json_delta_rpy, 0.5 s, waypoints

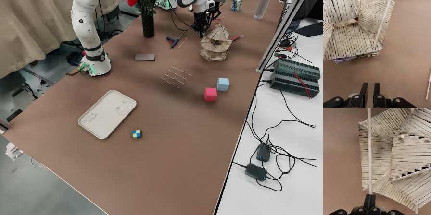R 544 -57 171, 20 10 -97, 98 2 20, 3. L 526 153 156, 5 -42 -91, -95 -30 8, 13. Camera 857 -1141 858, -30 50 -81, 87 49 -2

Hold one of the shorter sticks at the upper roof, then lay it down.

{"right": {"position": {"x": -135.6, "y": -21.3, "z": -96.4}, "rotation": {"roll": 0.2, "pitch": 10.7, "yaw": -0.3}, "grip": 0.00}, "left": {"position": {"x": -56.1, "y": 63.0, "z": -14.0}, "rotation": {"roll": 9.8, "pitch": 3.2, "yaw": 41.6}, "grip": 0.15}}
